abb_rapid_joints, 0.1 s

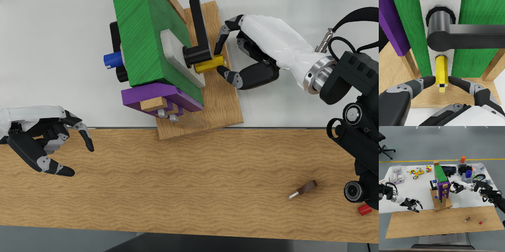R joints 44 -12 41 49 -79 25 13, 461 -38 160, -28 83 -49, 95 32 -1, 17, tips -4 117 203, -4 155 208, -13 120 143, -34 125 144, -52 130 146. L joints -59 53 -3 -86 20 -33 23, 292 159 169, -51 -80 -30, 68 -17 -71, 50, tips 11 100 207, 12 170 214, 20 119 144, 41 125 145, 59 131 146. Camera 317 -162 859, 6 22 -97, 12 -97 -21
T_ROB_R: MoveAbsJ [44.3,-11.7,41.3,48.8,-79.3,25.5,13.1], vmax, fine, tool0;
T_ROB_R: g_MoveTo 17.0;
T_ROB_R: Set_thumb [-3.5,117.2,202.8];
T_ROB_R: Set_index [-3.8,155.0,208.1];
T_ROB_R: Set_middle [-12.8,120.2,143.4];
T_ROB_R: Set_ring [-33.8,124.5,144.4];
T_ROB_R: Set_little [-51.9,130.4,146.2];
T_ROB_L: MoveAbsJ [-58.6,52.6,-3.4,-86.3,19.8,-33.1,22.6], vmax, fine, tool0;
T_ROB_L: g_MoveTo 49.8;
T_ROB_L: Set_thumb [10.7,100.1,207.4];
T_ROB_L: Set_index [12.3,169.9,213.8];
T_ROB_L: Set_middle [20.2,119.3,144.0];
T_ROB_L: Set_ring [40.6,125.4,144.9];
T_ROB_L: Set_little [58.5,130.7,145.6];

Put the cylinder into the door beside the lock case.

T_ROB_R: MoveAbsJ [44.0,-11.2,41.3,49.6,-79.1,25.1,12.3], vmax, fine, tool0;
T_ROB_R: g_MoveTo 0.0;
T_ROB_R: Set_thumb [-3.5,116.9,202.9];
T_ROB_R: Set_index [-3.8,155.1,208.1];
T_ROB_L: g_MoveTo 55.3;
T_ROB_L: Set_thumb [10.7,100.4,207.4];
T_ROB_L: Set_index [12.3,169.7,213.8];
T_ROB_L: Set_middle [20.2,119.3,143.8];
